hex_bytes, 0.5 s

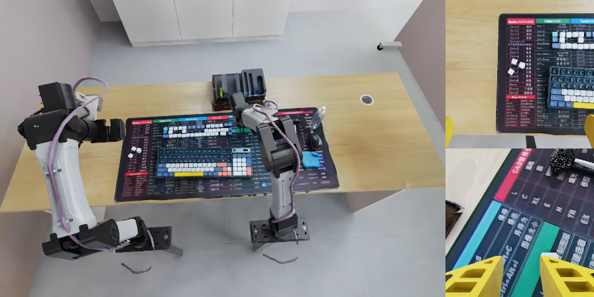R 161 881 578, 57 70 43, 50 11 -86, 28. L -370 615 373, -6 87 49, 100 2 8, 94. Camera 936, -1 89 45, 100 1 0

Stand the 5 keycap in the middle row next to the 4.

78D85F8547B47DD7BEB30800800800800800800000
